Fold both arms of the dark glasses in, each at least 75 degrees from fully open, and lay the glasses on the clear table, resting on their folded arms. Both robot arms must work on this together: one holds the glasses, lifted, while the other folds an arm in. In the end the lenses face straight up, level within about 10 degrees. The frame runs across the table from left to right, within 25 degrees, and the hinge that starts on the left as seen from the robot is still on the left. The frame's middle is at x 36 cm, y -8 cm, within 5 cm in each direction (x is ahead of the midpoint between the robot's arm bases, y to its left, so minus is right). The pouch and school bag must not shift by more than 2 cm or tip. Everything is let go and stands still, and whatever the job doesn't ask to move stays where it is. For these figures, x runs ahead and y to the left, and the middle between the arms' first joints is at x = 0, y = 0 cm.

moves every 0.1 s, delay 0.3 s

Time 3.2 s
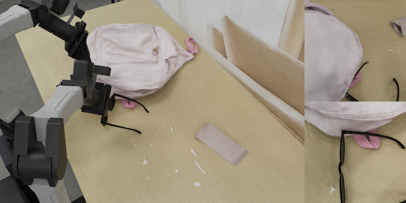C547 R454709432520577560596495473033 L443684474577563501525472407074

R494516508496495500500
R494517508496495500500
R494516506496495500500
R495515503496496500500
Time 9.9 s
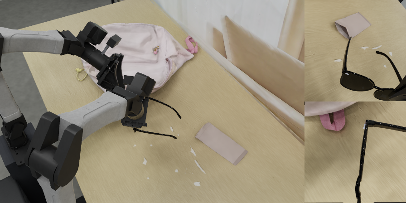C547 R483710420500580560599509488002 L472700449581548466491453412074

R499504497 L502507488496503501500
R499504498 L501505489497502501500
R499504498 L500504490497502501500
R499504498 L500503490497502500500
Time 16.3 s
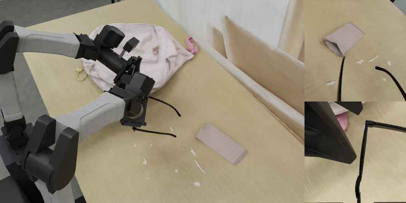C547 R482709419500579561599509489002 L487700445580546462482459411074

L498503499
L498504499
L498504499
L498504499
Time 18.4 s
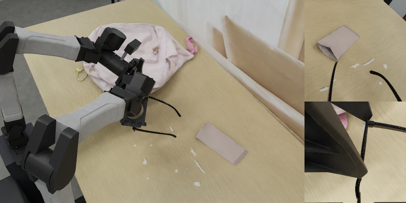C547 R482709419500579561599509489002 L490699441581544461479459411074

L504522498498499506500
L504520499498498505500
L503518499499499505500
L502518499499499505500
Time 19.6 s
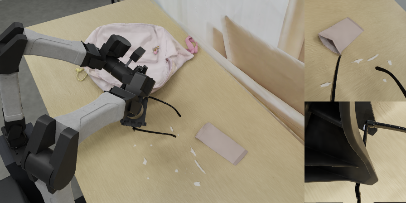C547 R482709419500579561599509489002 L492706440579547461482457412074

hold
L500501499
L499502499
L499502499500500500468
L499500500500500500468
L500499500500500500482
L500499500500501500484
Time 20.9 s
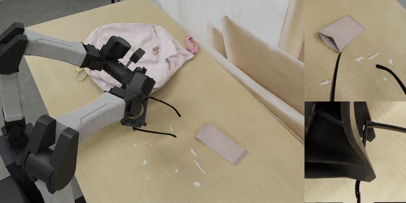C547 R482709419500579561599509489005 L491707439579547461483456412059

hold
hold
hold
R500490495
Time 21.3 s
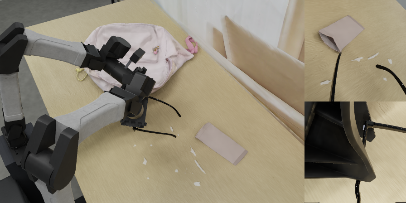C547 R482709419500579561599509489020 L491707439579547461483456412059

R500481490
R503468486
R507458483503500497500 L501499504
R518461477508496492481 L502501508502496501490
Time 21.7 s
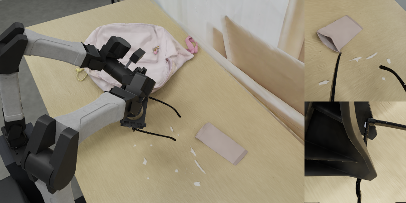C547 R481709417497581559599512489020 L491707438578547459480456413059

R525471475511491489481 L502501509502496501490
R525482475510489488493 L502501509503496500490
R528492474508490487493 L502503510506498499490
R531497475506493486493 L501503514507497499490
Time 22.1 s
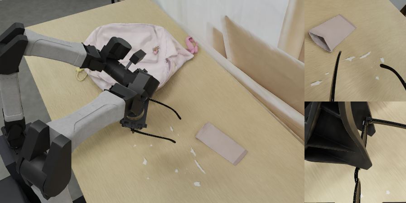C547 R482702411494579561599514491008 L491706436578545456479453414058

R532501475503496486493 L501504518508497498490
R533504475501500486493 L501504519508497498490
R534506474498503486493 L500504520508497498490
R534508473496505486493 L500503521507496498490
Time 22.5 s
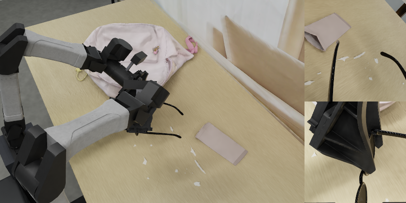C547 R484699408485570570599513508008 L491706433577545454479450416058

R535509472495506486493 L500503521507496498490
R536511471494507486493 L500503521507496498490
R537512469493508486493 L500503521507496498490
R537513469492509486493 L500503522507496498490
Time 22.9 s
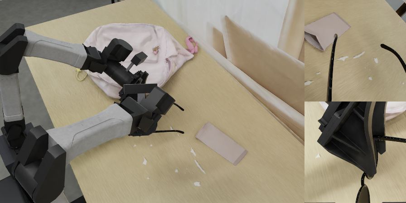C547 R485699408480564574598511517008 L491706433577545454479450416058

R537513470491511487493 L499503523507496498490
R536513471490512487493 L499503523507496498490
R535513471489513487493 L499503523507496499490
R535513471488514488493 L499503524507496498490
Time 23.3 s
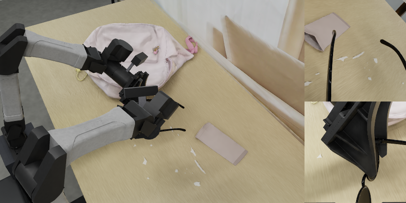C547 R486699407477561576597508522008 L492706432577545454479450416058

R535512471488514488493 L499503523507496498490
R535512471488514488493 L499503523507496498490
R535512471488514488493 L499503523507496498490
R535512471488514488493 L499503524507496498490
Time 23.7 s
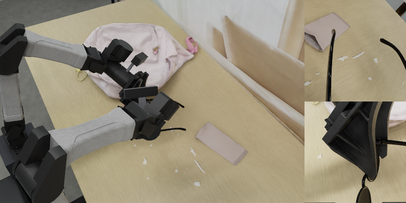C547 R486699407477560576597507523008 L492706432576545454479451416058

R529512478491517491493 L499503523507496498490
R523512484494520494493 L499503523507496498490
R517512489496523497493 L499503523506496499490
R511511494497525500493 L498502521505496499490
R506510497498525503493 L499502520504496499490
R501510500500524506493 L499502517504497500490
R498509502500522508493 L499502514503497500490
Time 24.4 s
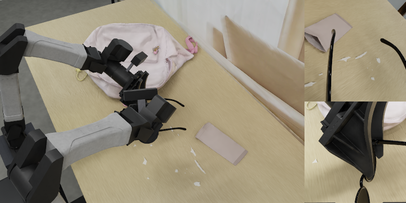C547 R486700409484556581599505516008 L492706434577546456479453414058

R496507502500520508493 L500501510503497500490
R498505502501518507495 L501499506
R499504499500514505500 L501499502
R497503500500512505500 L501498500
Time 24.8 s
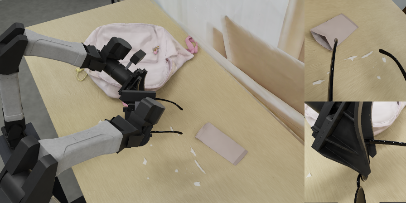C547 R484702412492552585599510504004 L491707437578547458481455413058

R497502501501510504500 L501498500
R496502502501510504498 L501498499
R494501503502508504498 L501498498
R493500504502508504498 L501497497
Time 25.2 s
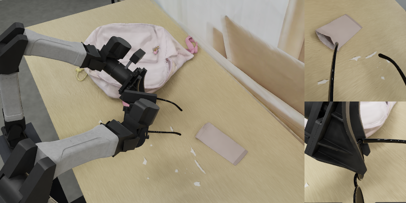C547 R484703413499550587599515492003 L491707439578548460482456412058

R492500504502506503498 L501497496
R493499503502505503498 L500497495
R493498502502503502498 L500497495
R494498501 L501497495
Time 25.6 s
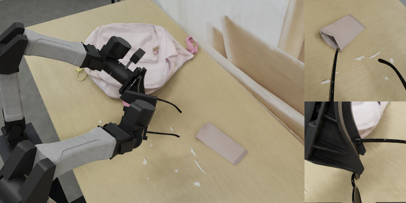C547 R484703414503549587598518486003 L491708440579548462483457411058

R494497501 L500497495
R494497501 L500497495
R494497501 L500497495
R495498501 L500497496
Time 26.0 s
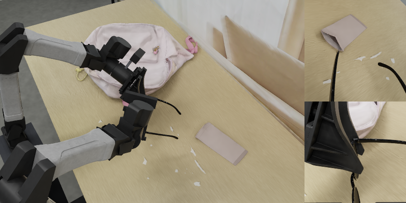C547 R483704414505548588597520484003 L491708440579549463484457411058

R496498502 L500497498
R496498502 L500498498
R497498502 L500498498
R497498501 L500498499
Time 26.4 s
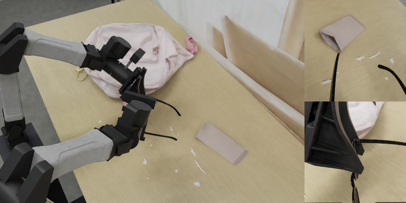C547 R483703414507548588596519482003 L491707440579548462483457411058

R498499501 L500498499
R498498501 L500498499
R499499501 L500498499
R499499501
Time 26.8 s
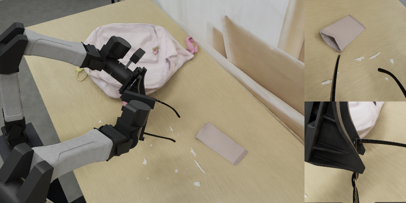C547 R482703414507548588596520482003 L491707440579548462483457411058

R499499501
hold
hold
hold
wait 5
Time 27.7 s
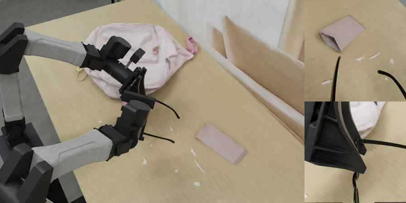C547 R482703414506548588596520483002 L491707440579548462483457411058

hold
R500499500500500500522
R500500500500500500522
R501500500499500499517
R506502497498502499500
R507502497498503499500
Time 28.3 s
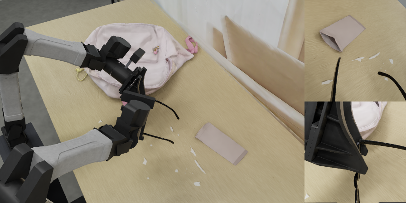C547 R480703415503546589597521486026 L491707439579548461483456412058

R506502497498503499500
R506501497498503499500
R507493493499503499500
R507484489
R507476485497499496500 L501499502
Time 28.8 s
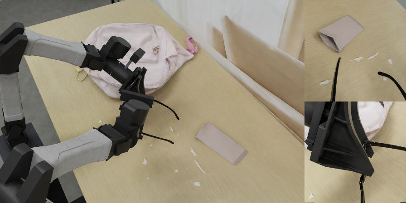C547 R480703415503547588597521486024 L491707439579548461483456412058

R509470483496495493500 L501499504
R516474482495491489500 L501499505
R522480481494488486500 L501499505
R526493483494487486500 L501500504
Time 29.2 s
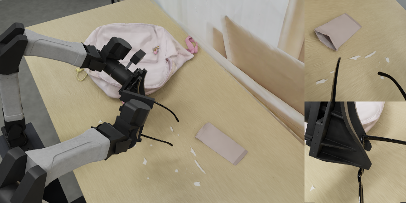C547 R480700409502554584596522483024 L491707438578548460482455412057

R527502489494486486500 L501501504
R524510492494488489500 L500501504
R516507497497490492500 L500501503
R514505500498492493477 L500501502
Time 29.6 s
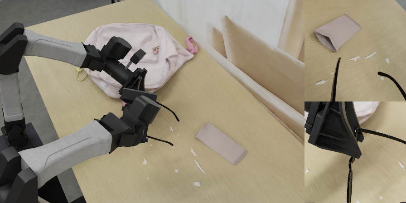C547 R486697402501561579599511490024 L491707438578547460482456412057

R513505501498493495477
R513506500498494496492
R513507499498495496500
R512505500498496496500
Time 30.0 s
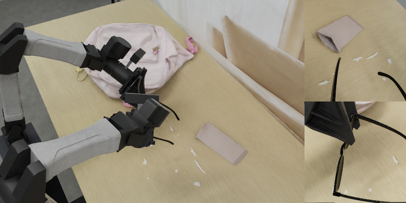C547 R489700400498565576600505498000 L491707439579548461482457412057

R512505501498496497500
R512506500498497497500
R512505500498497497500
R510503500499498498500
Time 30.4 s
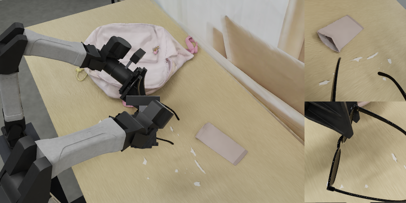C547 R491703399497567574600503502000 L491707439579548461482457412057

R509502500
R509500501
R508500501
R508500501
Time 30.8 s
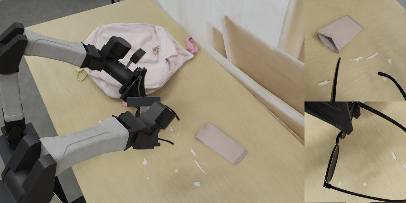C547 R492704399496569573600501504000 L491707439579548461482457412057

R507500501
R505500501
R503500501
hold
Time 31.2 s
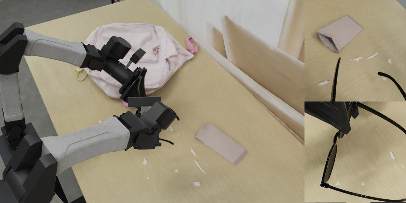C547 R493704399497569573600500504000 L491707439579548461482457412057

hold
hold
hold
R498515500
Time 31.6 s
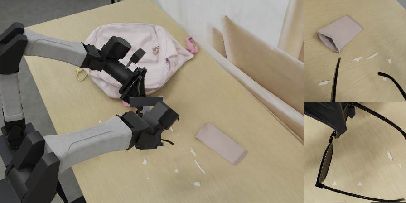C547 R494704399497569572600500504000 L491707439579548461482457412057

R498530498
R496531496
R490532501496500505500
R493524513497500503500
R495516527498500502500
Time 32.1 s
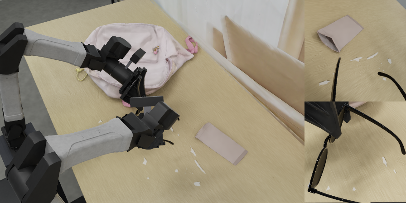C547 R496706400499567574600497504000 L491707439579548461482457412057

R495511534497501503500
R498504532498502502500
R500494534499503500500
R497491536499504500500
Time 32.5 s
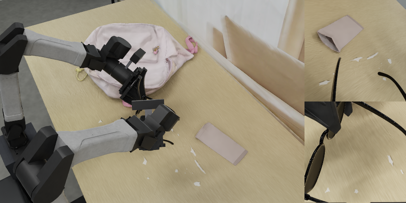C547 R495712405496568573600499506000 L491707439579548461482457412057

R493491536499503500500
R490492533499504501500
R494494529499504500500
R497496527499504500500
